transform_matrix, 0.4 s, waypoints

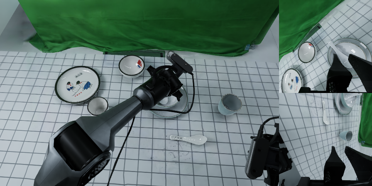R 231 -243 167, 48 11 -87, 87 -13 47, 34. L 459 1 105, 53 -6 -84, -55 -78 -29, 38. Camera 85 63 676, 49 4 -87, 8 -100 0
right matrix: 0.060 0.875 0.481 0.231 0.986 -0.128 0.110 -0.243 0.158 0.467 -0.870 0.167; gripper: 0.034
left matrix: 0.640 -0.555 0.532 0.459 -0.625 -0.778 -0.060 0.001 0.447 -0.294 -0.845 0.105; gripper: 0.038

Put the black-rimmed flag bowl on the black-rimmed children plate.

right matrix: 0.060 0.875 0.481 0.231 0.986 -0.129 0.110 -0.243 0.158 0.467 -0.870 0.167
left matrix: 0.634 -0.663 0.397 0.530 -0.667 -0.729 -0.152 0.103 0.390 -0.168 -0.905 0.090
